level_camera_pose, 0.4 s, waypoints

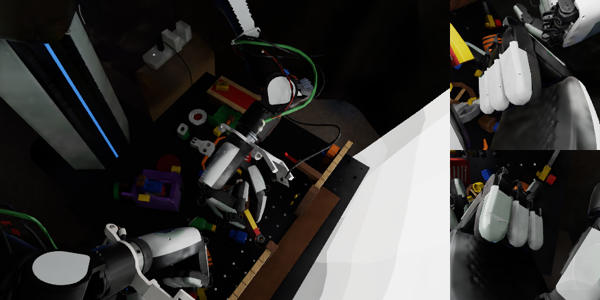R -72 549 19, -11 90 -42, -50 -41 -76, 61, tips 37 114 71, 39 29 79, 24 75 5, 40 72 -8, 55 71 -20. L 44 566 158, 32 78 -54, -88 3 -48, 7, tips 19 -88 77, 18 -54 79, 14 -73 18, 31 -74 7, 48 -74 -3. Camera 665, 0 88 48, 100 0 0
R482637255489590458450459424061t500500500i500500500m500500500r500500500l500500500 L511642289532578446412503452007t500500500i500500500m500500500r500500500l500500500

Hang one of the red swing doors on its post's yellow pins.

R482637255489590458450459424067 L511643290531578446412502453000
